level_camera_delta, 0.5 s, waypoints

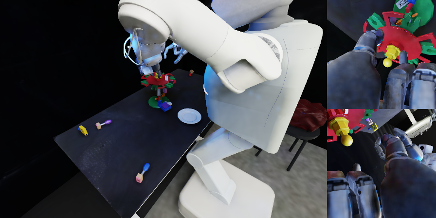R 46 318 873, -48 79 -38, 76 15 -63, 61, tips -54 -59 203, -53 -133 204, -26 -75 100, -5 -78 93, 13 -85 83. L -48 365 760, 29 94 18, -73 10 67, 44, tips -48 70 198, -46 122 199, -25 77 99, -4 79 94, 15 84 84. Camera 622, 0 62 79, 100 0 0

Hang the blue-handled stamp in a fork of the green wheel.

R500500500500500500502t500500500i500500500m500500500l500500500 L490636384499487502503t500500500i500499500l500500500
